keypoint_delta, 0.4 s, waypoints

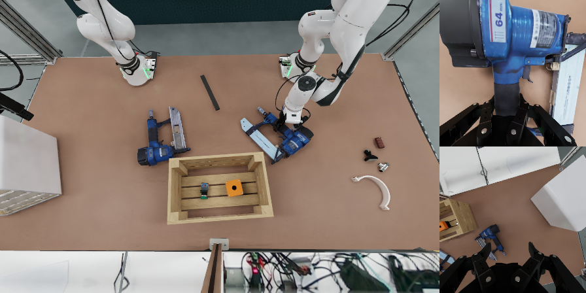R -595 432 258, -4 100 -6, -97 -2 26, 90. L 331 918 448, -2 100 -7, -78 -6 -63, 55. Camera 937, -2 94 34, 100 2 0

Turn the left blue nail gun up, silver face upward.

L523462484512502556450496505
